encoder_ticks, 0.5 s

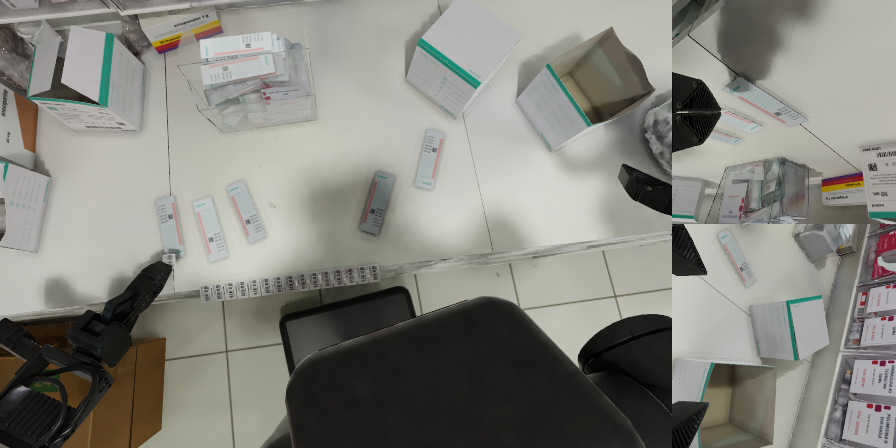R joints 25 -24 -74 -151 -6 72 88, 272 -442 201, 76 31 -57, 38 -92 1, 103. L joints 104 51 65 -137 142 18 -6, 271 313 61, 69 -50 -53, 42 -31 85, 0. Camera 165 28 695, 18 -4 -98, -22 -97 0
2332,1777,1211,326,1981,2866,3049,103,3228,2627,2782,485,3666,2247,1978,0

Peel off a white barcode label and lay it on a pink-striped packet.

2332,1777,1211,326,1981,2866,3049,103,2937,2617,2652,543,3688,2306,2163,0
